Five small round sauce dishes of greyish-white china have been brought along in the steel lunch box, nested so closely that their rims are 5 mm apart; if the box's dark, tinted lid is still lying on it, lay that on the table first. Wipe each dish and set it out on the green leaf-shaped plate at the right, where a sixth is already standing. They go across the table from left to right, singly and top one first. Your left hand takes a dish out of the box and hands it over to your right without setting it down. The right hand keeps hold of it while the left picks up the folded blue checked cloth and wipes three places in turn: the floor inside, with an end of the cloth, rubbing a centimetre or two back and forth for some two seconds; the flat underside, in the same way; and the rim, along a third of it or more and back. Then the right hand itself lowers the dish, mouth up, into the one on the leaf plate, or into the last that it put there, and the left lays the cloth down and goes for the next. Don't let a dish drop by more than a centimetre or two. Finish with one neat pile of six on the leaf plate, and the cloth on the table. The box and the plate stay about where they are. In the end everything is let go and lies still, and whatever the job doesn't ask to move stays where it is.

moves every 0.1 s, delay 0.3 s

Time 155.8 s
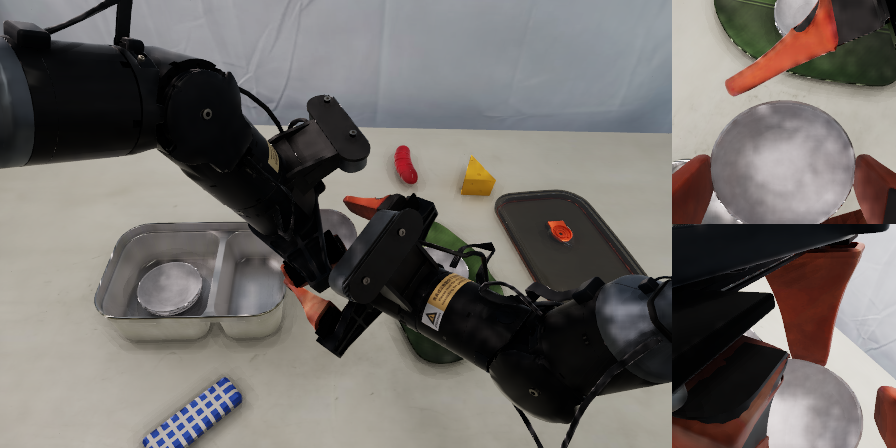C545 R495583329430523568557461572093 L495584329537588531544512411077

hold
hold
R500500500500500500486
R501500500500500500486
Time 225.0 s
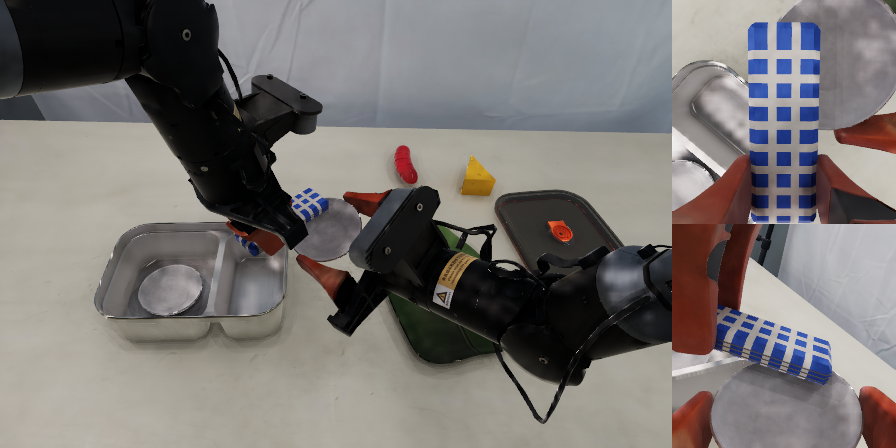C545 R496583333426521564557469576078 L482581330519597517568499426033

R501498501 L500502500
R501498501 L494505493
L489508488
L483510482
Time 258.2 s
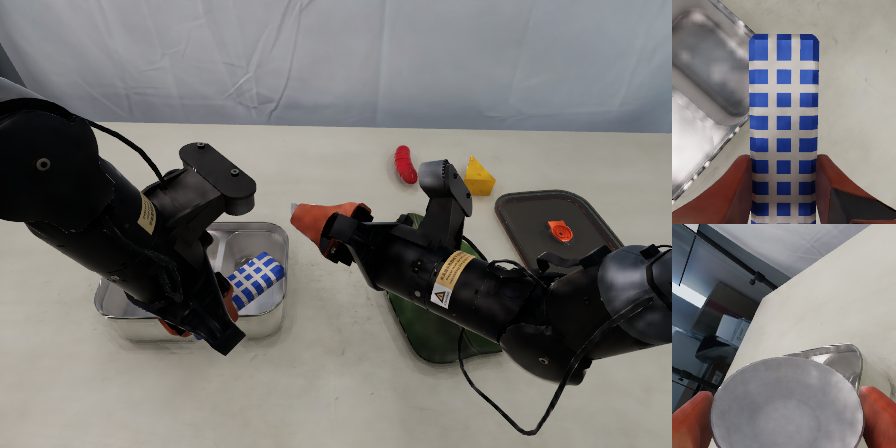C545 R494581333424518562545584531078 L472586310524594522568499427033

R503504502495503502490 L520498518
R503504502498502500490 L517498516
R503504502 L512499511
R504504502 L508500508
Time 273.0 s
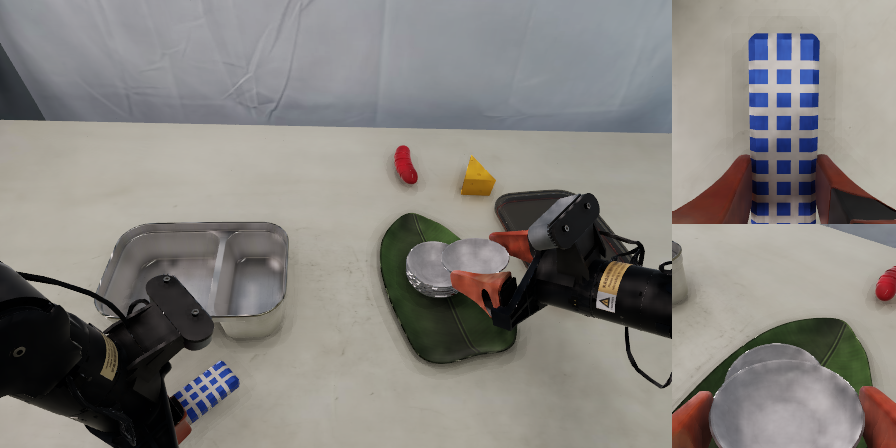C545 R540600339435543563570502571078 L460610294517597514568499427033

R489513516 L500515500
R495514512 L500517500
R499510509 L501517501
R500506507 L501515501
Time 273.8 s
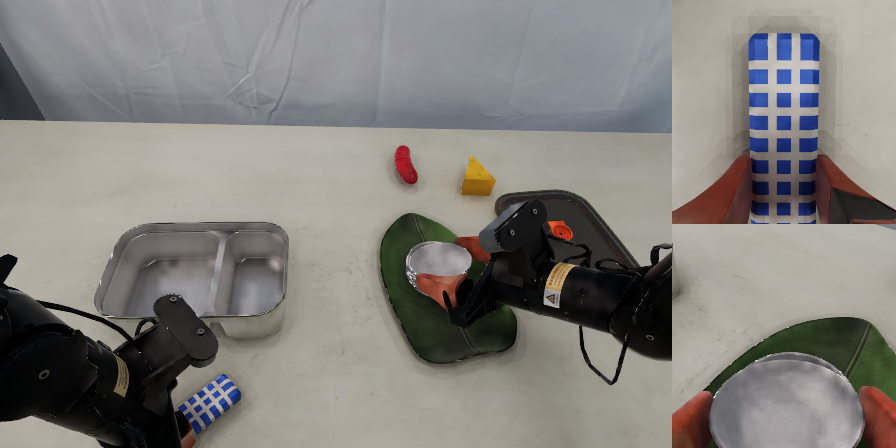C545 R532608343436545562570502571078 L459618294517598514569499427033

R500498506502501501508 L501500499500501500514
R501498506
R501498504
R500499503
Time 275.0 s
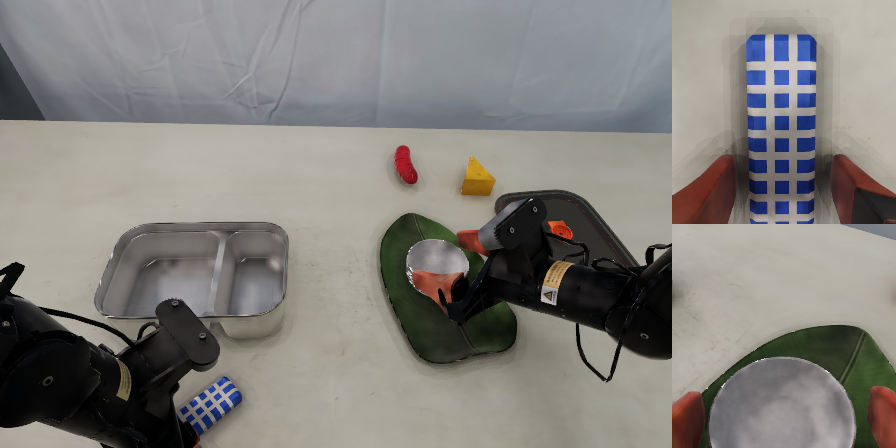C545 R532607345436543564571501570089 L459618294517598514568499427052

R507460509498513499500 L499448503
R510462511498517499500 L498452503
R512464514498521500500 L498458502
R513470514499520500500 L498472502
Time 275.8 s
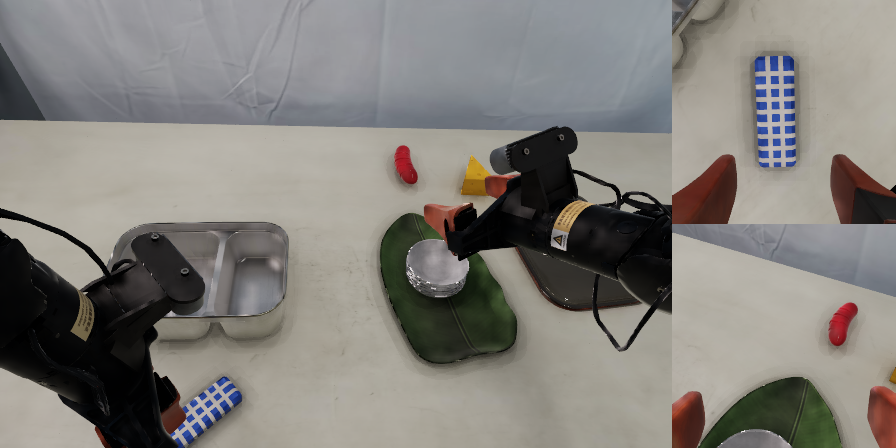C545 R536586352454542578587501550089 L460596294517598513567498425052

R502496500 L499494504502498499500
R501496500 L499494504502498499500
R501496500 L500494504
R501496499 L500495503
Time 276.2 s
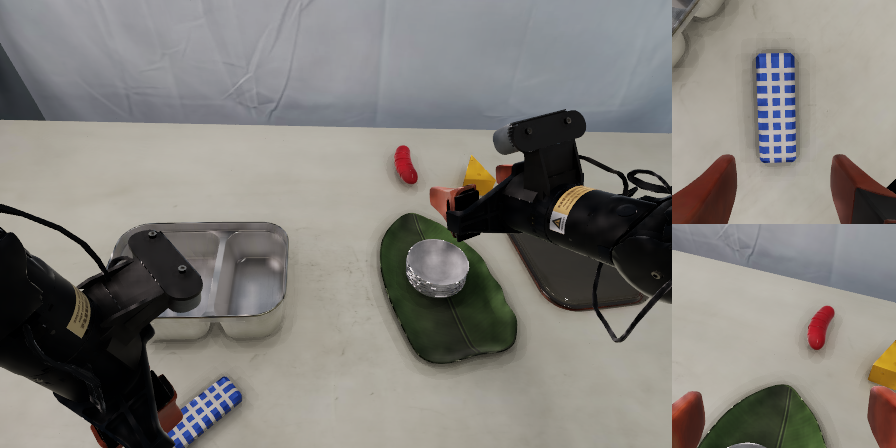C545 R537583353461543581590502543089 L460596294516598513567499426052

R500496499 L500497502
R500498500
hold
hold
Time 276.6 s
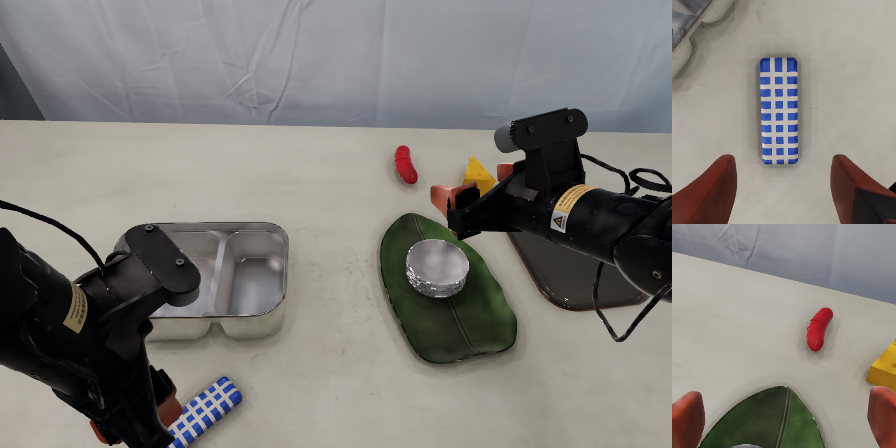C545 R538583353461543582590501543089 L460594294517598514567499426052

hold
hold
hold
hold
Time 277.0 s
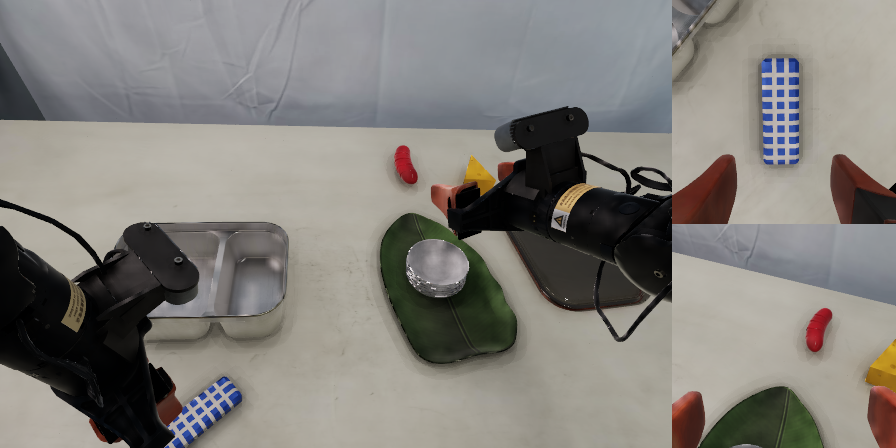C545 R538582353461543582590501543089 L460594295517597514568499427052

hold
hold
hold
hold
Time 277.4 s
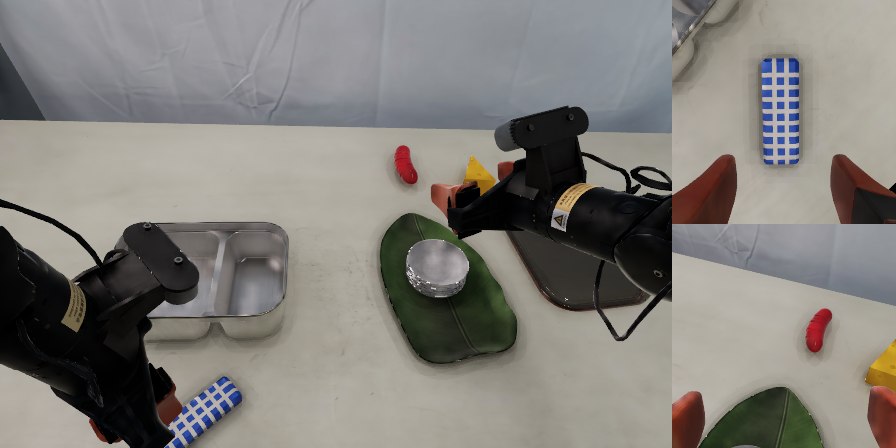C545 R538582353461543582591501543089 L460594295517597514568499427052

hold
hold
hold
hold
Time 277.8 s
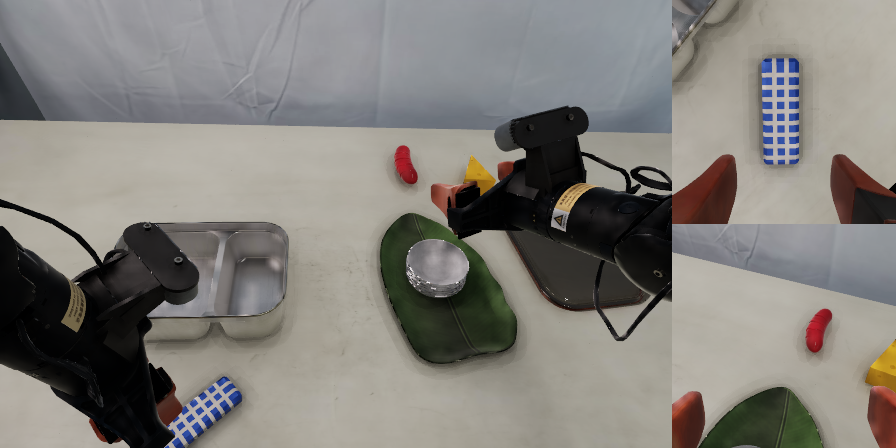C545 R538582353461543582590501543089 L460594295517597514568499427052

done
